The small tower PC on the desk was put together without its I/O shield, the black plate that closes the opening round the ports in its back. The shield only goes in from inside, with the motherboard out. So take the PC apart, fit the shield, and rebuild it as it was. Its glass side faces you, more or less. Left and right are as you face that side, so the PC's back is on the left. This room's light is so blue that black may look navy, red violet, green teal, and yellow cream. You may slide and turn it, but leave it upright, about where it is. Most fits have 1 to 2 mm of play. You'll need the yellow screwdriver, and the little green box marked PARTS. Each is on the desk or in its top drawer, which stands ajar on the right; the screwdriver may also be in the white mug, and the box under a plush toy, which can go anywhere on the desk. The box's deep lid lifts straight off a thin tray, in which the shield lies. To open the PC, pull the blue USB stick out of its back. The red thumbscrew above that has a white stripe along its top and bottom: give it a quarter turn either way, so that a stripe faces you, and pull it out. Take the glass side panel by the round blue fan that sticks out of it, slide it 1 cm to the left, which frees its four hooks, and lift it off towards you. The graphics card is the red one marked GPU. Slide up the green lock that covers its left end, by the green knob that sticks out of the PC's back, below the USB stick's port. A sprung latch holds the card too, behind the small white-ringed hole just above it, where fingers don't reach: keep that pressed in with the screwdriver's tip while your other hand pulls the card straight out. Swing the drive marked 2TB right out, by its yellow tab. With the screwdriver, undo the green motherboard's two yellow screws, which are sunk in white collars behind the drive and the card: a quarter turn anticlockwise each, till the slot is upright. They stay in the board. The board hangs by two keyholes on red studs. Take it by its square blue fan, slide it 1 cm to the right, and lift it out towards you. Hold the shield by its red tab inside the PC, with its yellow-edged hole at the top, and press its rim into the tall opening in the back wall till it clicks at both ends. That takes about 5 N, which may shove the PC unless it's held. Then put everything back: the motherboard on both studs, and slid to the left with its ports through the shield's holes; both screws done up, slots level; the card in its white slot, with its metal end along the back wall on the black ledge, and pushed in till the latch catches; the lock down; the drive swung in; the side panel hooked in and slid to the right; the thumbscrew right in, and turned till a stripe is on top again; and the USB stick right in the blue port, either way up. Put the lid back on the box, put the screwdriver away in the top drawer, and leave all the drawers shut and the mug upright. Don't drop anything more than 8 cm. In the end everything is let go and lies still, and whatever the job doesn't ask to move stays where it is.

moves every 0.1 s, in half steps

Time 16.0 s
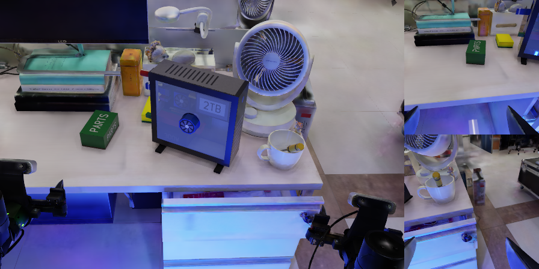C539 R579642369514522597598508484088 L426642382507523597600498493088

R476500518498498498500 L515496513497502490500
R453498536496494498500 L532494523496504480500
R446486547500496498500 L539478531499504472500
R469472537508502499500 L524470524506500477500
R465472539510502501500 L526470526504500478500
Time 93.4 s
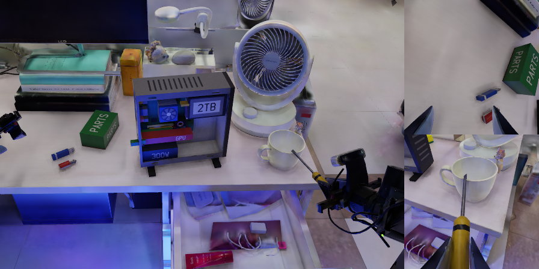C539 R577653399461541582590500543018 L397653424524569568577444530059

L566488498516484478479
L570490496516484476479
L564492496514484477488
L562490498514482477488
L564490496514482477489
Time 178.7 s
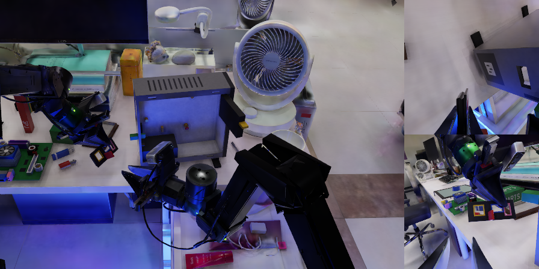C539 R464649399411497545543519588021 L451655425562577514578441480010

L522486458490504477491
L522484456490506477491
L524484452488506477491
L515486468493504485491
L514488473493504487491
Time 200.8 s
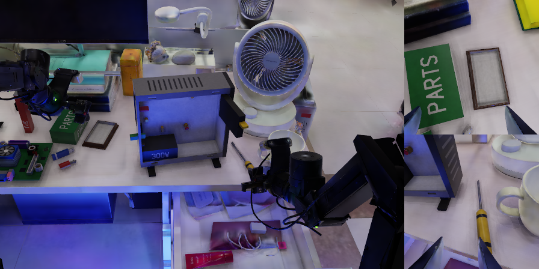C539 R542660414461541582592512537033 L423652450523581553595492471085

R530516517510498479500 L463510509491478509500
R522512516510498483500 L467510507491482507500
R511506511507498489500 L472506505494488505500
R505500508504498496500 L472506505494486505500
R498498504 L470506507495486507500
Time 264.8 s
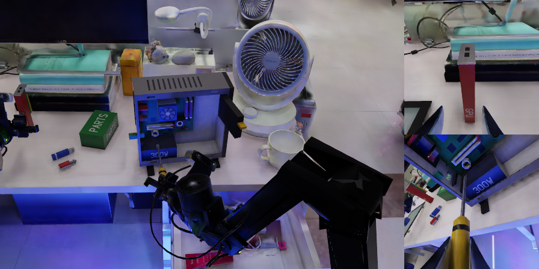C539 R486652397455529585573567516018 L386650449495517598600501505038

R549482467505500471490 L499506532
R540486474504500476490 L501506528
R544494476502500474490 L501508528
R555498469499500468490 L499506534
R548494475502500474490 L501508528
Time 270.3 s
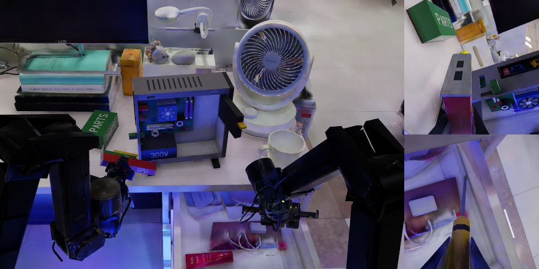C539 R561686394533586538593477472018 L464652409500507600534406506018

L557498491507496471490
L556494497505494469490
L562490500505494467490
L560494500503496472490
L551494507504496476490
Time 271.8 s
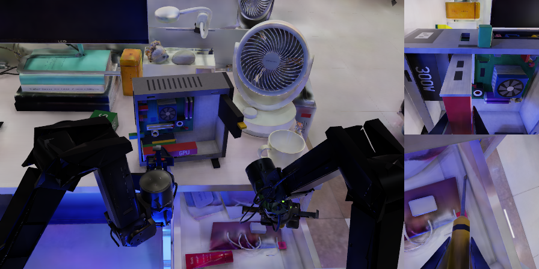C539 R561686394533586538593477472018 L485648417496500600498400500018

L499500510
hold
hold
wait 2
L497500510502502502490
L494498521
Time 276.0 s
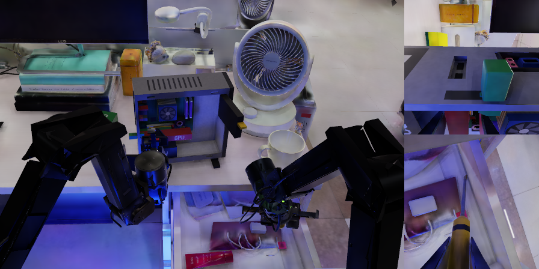C539 R561686394533586538593477472018 L481648431496499600498400498033

L502502440
L503494449
L477480464498504498500
L451476464490512501500
L455480472490512499500
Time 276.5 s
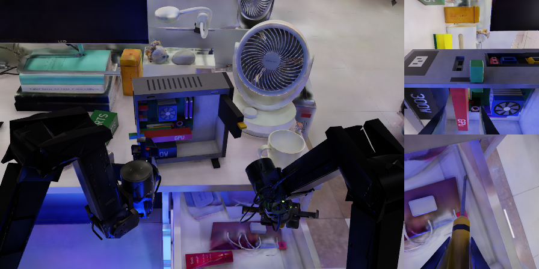C539 R561686394533586538593477472018 L476646420501502600500400502033

L455486486486518501494
L445488495482522504494
L454488500486518501500
L484500520492510501500
L499508534496506500500
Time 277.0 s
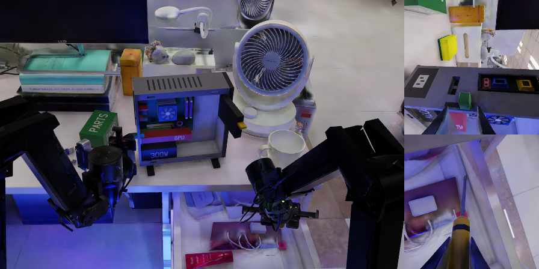C539 R561686394533586538593477472018 L467643421512511599502401511027

L499504536
L498516518
L501522506
L502522502
L500512502
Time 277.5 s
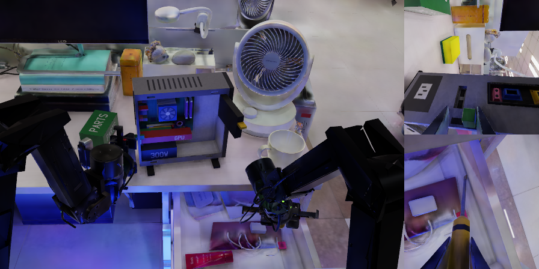C539 R561686394533586538593477472018 L467646424513512599502401512027

L500512500
L500514500
L500518500
L500518500
L502518500
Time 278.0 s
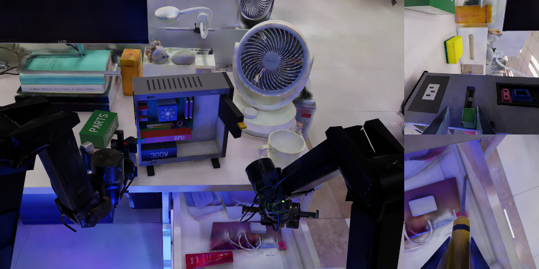C539 R561686394533586538593477472018 L467649424512511599502401511027

L502512500
L502508498
L500510498
L500510500
L500508498
L500510498
L500510498
L500508498
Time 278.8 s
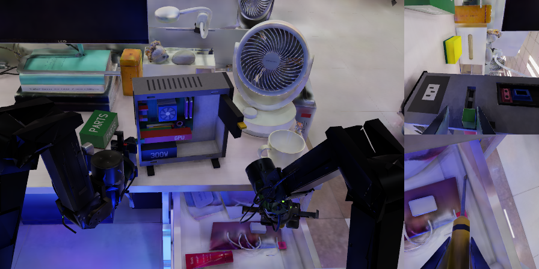C539 R561686394533586538593477472018 L467649425513510599501401510027

L500508500
L500508500
L500508498
L500508498
L500506500
L500506500
L502508498
R500526500 L501494472496502502500
R500552500 L501482444494502503500
R500540500 L502484456
R500532500 L472486480497504508500
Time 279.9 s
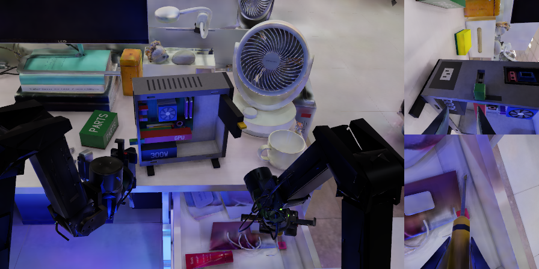C539 R561693394533587538593476473018 L467652416516519597507402518027

R498536500 L437470494499506512500
R500534496 L444464499503508510500
R499526492 L448470507501512512500
R499522490 L441476513499514516500
R501524486 L437474516500512518500
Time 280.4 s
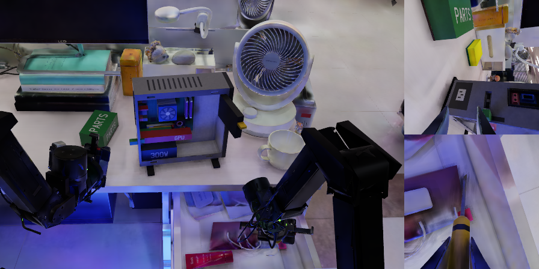C539 R561699393534585540593476472018 L451651416520530593520405526027

R500526482498502502490 L441476515500514518500
R498534476494500505490 L435476516500516520500
R497534472492500505490 L439474518502516520500
R497538470492498505490 L440472520502516522500
R497538472492498505490 L436472520500518524500
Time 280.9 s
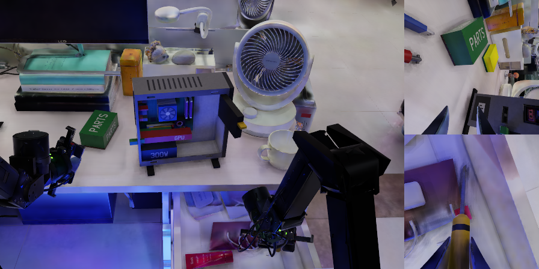C539 R562704391535584541592476470018 L435652418525542587536413532027

R497536472492498505490 L438472520500516522500
R498536474492498505490 L438476520500516524500
R498540476492498505490 L432476520500518526500
R498538478492498505490 L434476520502516524500
R498536480494498505490 L434478520500516526500
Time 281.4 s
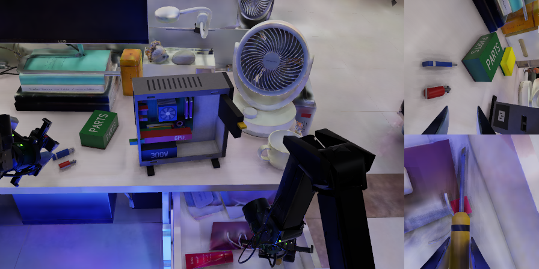C539 R563711388535585540592475470018 L420653420528554579552422535027

R498538482495498507490 L430480521499518528500
R498534482495498507490 L430480523500516526500
R497524484495498507490 L430482521500516526523
R495514486492498505490 L426482521499518528523
R495512486492498505490 L428480523501516528513
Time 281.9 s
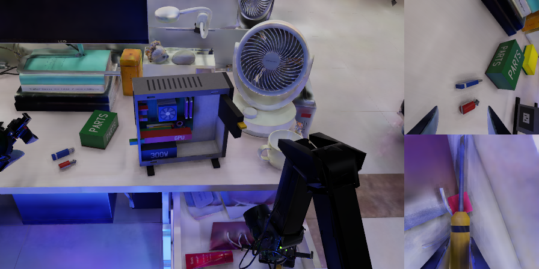C539 R564714387535585540592476470018 L403653422528566570568435534049

R495510486492498505490 L430482521499518528517
R495510486494498505490 L426482521499518528516
R495510484492498505490 L428482521499516528509
R495508486494498503490 L426484521499518528500
R495508488494498503490 L418484522497518530500
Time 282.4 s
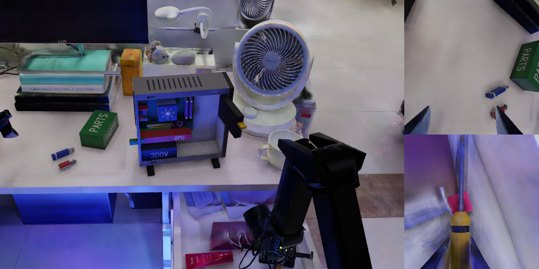C539 R564715387535585540592476470018 L388653424526575560581449530065

R495508488494498503490 L422484521499516530500
R495508488494498503490 L421486519497514530500
R495506490494498503490 L417486520495516531500
R495506492 L421486519497516530500
R495506492 L419486518497516530500
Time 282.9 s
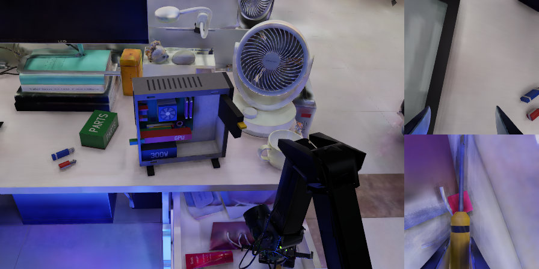C539 R564715387535585540592476470018 L372654426520584550591465523065

R495506490 L415486520495516531500
R495506492 L419484520495514531500
R495506492 L419486518495514531500
R495506492 L419484520495516531500
R495506492 L421484517497514528500
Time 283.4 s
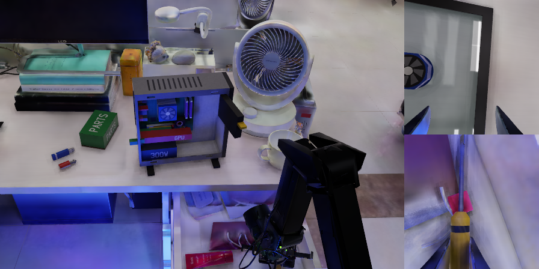C539 R564715387535585540592476470018 L355655428511591541597482514065

R495506490 L445484513500510522500
R495506492 L453482514500508520500
R495506492 L453480516502508520500
R495506492 L453482516502508520500
R495506492 L459482514502506518500
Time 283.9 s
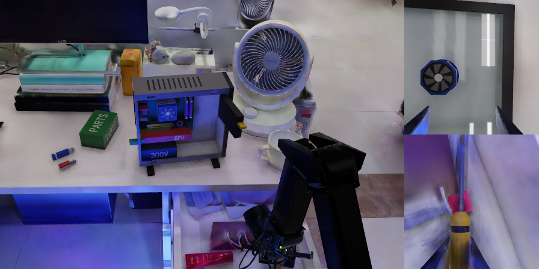C539 R564715387535585540592476470018 L347656429506593536599491508065

R495506492 L463482513503504516500
R495506492 L465480515503504514500
R495506492 L465480515505504516500
R495506492 L467482513503504516500
R495506492 L467480513505504516500
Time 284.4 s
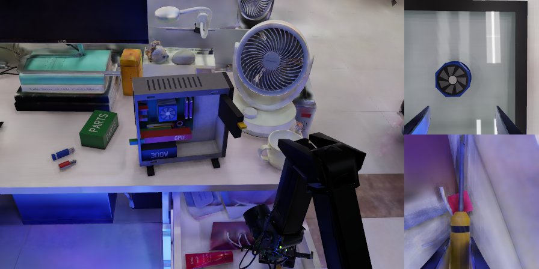C539 R564715387535585540592476470018 L343656430503594533600495505065

R495506492 L471482513505502514500
R495506492 L477480512507500511500
R495506492 L481480514507500511500
R495506492 L481478514507500511500
R495506492 L481478514507500509500
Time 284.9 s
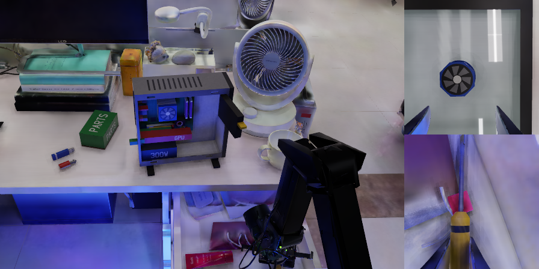C539 R564715387535585540592476470018 L342655430502595533600496505065

R495506492 L483480516507500509500
R495506492 L487486511507500507500
R495506492 L491492507505500506500
R495506492 L494490505
R495506492 L496490502
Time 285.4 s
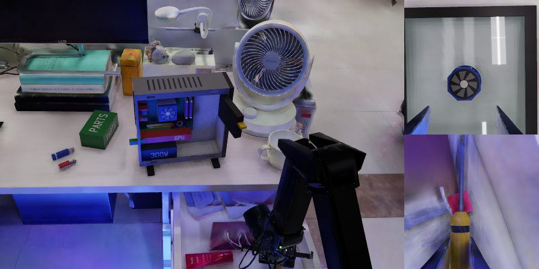C539 R564715387535585539592476470018 L340655431499594535600499505065

R495506492 L498490502
R495506492 L498492502
R495506490 L498496502
R495506492
R495506492
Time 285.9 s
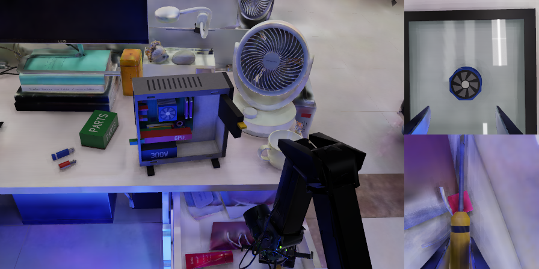C539 R564715387535585539592476470018 L340654431498594535600500505065

R495506492
R495506492
R495506492496498504514
R495506492496498504513
R496504496498498502511
R492504499
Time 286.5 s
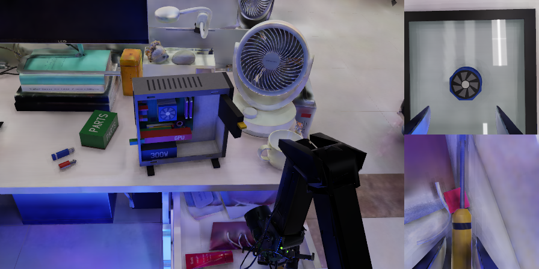C539 R564715386535585538592476470029 L340654431498593535600500505065

R492504499
R490504499
R490504499
R490482499
R490458499
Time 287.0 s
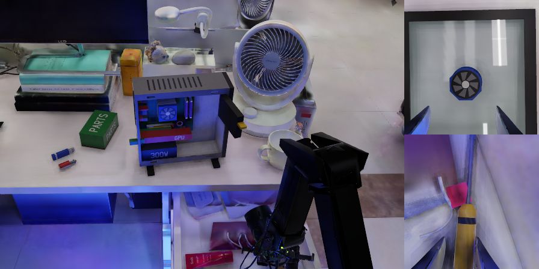C539 R563714384531588536594478473030 L340654431498593535600500505065

R496438504
R508424521509502493500
R510424521511504493500
R512424519511504493500
R512446519511504493500
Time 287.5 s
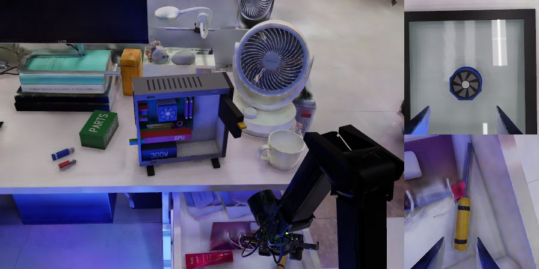C539 R562701383529589534594479474030 L340654431498593535600500505065

R512470519509502491500
R510482519509502491500
R508482525511504493500
R509482527513504493500
R510482525513504493500
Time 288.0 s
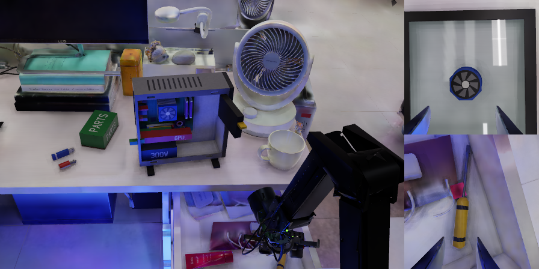C539 R562700383531589534594478474030 L340654431498593535600500505065

R510484519511502493500
R505488514508502497500
R503494508
R502498504
hold
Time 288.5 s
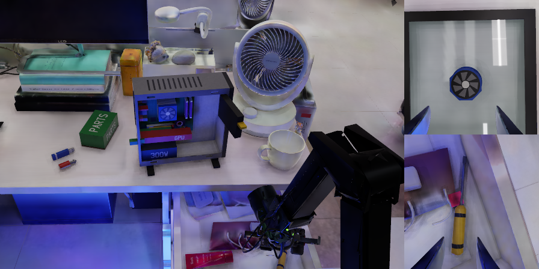C539 R563698385532587537593477472030 L340654431498593535600500505065

hold
hold
R489468467489492507500
R478436432477484516500
R469422406468478523500
R468426394464476523500
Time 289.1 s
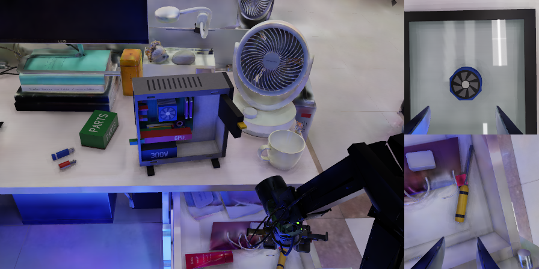C539 R559685375520593531597485482030 L340654431498593535600500505065

R471446400466478519470
R475464408467480515470
R478474418471484513483
R484482439479488510500
R487496445483490510500
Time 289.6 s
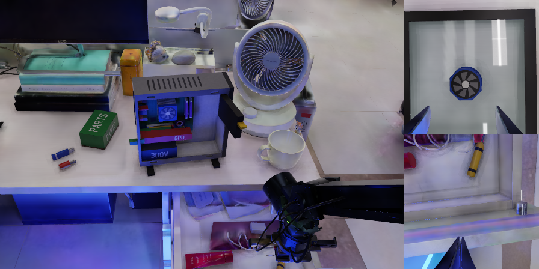C539 R554676359508598517600493496000 L340654431498593535600500505065

R487504447485490509500
R485506451485492509500
R488506461487492507500
R491506467489494507500
R491504471490494505500
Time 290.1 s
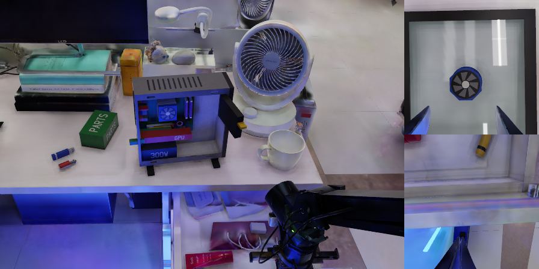C539 R553677351503599510600497501000 L340654431498593535600500505065

R491504473490496505500
R492504475490496505500
R492504475490496505500
R492504475490496505500
R494504478492496505500
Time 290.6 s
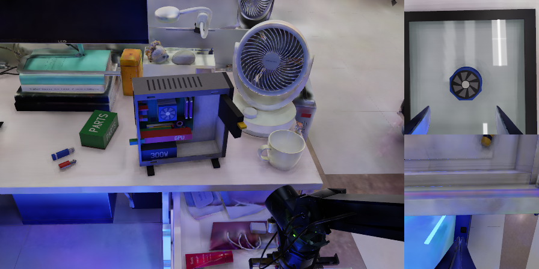C539 R552677347500600507600499503000 L340654431498593535600500505065

R495502484494498503500
R495502488
R497502490
R497502492
R497502492
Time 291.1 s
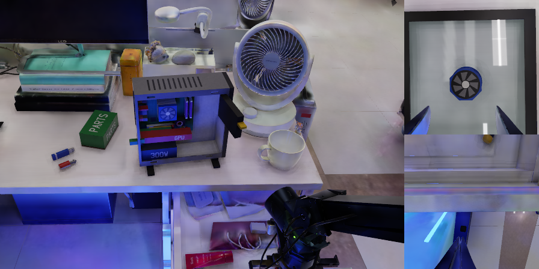C539 R551677347500600506600500504000 L340654431498593535600500505065

R497502492
R497500494
hold
hold
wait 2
R500528504
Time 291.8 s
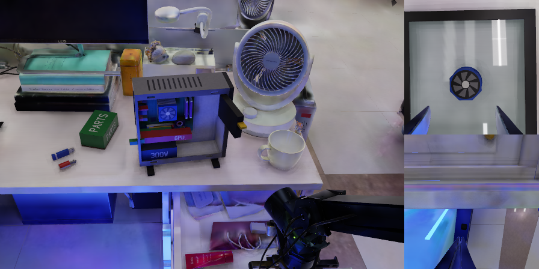C539 R551678346500600504600500504000 L340654431498593535600500505065

R501556508
R498564520504500502500
R493556533511498505500
R494534543516498504500
R494516547520498502500
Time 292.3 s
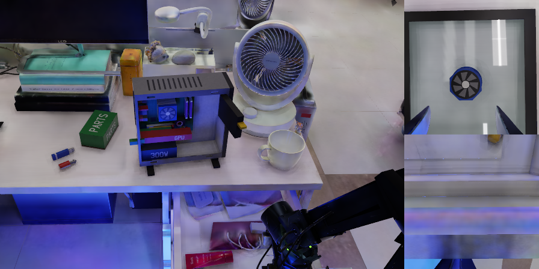C539 R551690349499600507600501504000 L340654431498593535600500505065

R496506561526498502500
R497506575534500501500
R493500601548500502500
R493494619558500503500
R492490625560500502500
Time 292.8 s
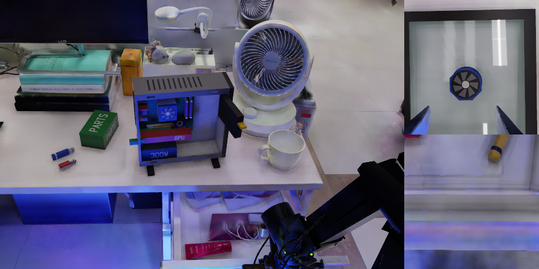C539 R550694361497597526600502506000 L340654431498593535600500505065

R492486625560502502500
R492482625562502502500
R492480625563502504500
R494476625561502504500
R493472623559502505500
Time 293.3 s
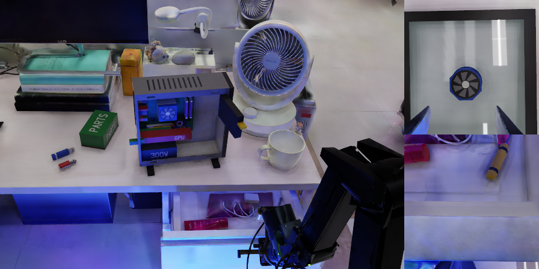C539 R549696380495583556600502507000 L340654431498593535600500505065

R495468595546502502500
R495464595544504502500
R495470599542504502500
R495472579534502503500
R496464585536502503500
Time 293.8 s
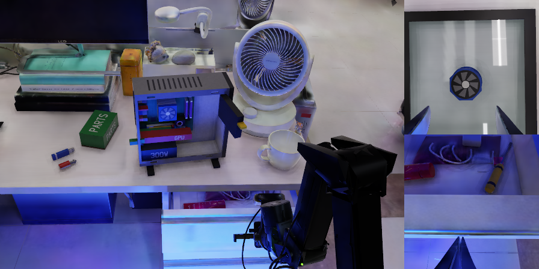C539 R548695396494569572600501507000 L340654431498593535600500505065

R498468585534502503500
R498470570528502501500
R498466564526502502500
R499470556524502502500
R499474554522502502500
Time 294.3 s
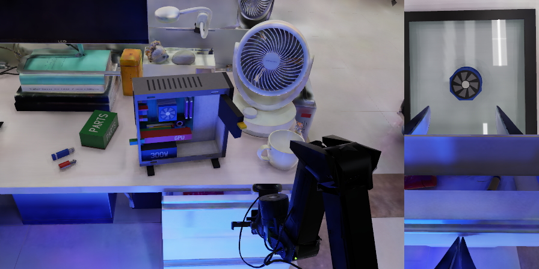C539 R547695407494560580600501507000 L340654431498593535600500505065

R498472548520502502500
R498472542516502503500
R500472538514502503500
R499474536514500501500
R499474536514500501500
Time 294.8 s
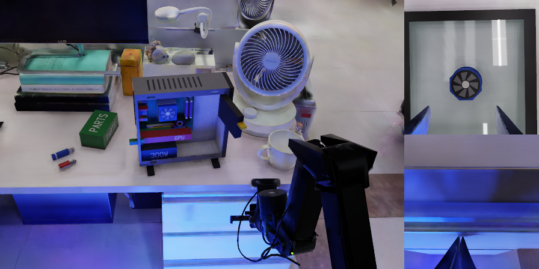C539 R547695412494558581600501507000 L340654431498593535600500505065

R499474536512502501500
R499474536512502503500
R501474530512502503500
R500474524512502503500
R500476520512502501500
